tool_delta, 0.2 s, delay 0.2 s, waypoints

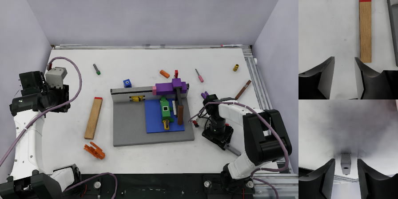R 328 938 340, 19 97 -15, 61 0 79, 38. L -338 753 436, 9 76 64, 99 0 -15, 35. Camera 954, 0 86 52, 100 0 0

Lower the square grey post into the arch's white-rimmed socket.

R496500502500499501499 L500500500500499500501
